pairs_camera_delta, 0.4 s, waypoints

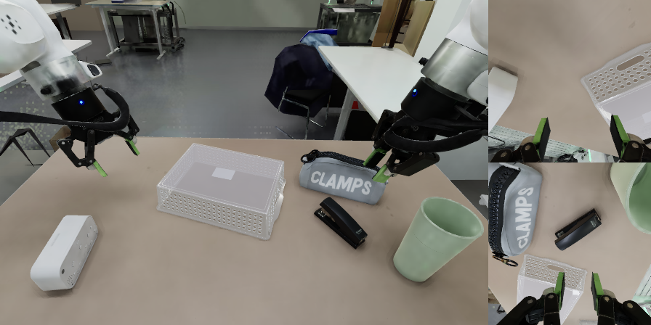R 245 13 466, -27 73 63, -1 66 -76, 34. L -267 4 550, 34 81 48, 66 -57 49, 72. Camera 484, 2 -78 -62

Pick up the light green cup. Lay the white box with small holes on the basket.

R: position x=+67 y=+3 z=-40 rotation rx=-2.5 ry=-1.6 rz=-14.2 | L: position x=-47 y=+59 z=-69 rotation rx=+9.7 ry=+11.8 rz=+20.6 grip=-1
